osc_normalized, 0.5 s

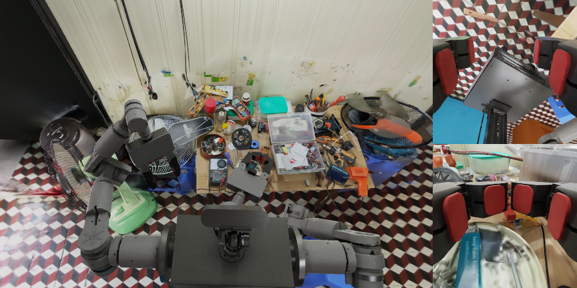R 575 -188 75, 87 -42 -24, -44 -90 0, 2. L 377 304 173, -16 -10 -98, 51 -86 0, 106. Camera -133 34 1333, 52 2 -85, 3 -100 -1

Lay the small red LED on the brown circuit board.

[0.005, -0.021, -0.029, -0.005, 0.002, -0.024, 1.00, 0.000, 0.000, 0.000, 0.000, 0.000, 0.000, -1.00]
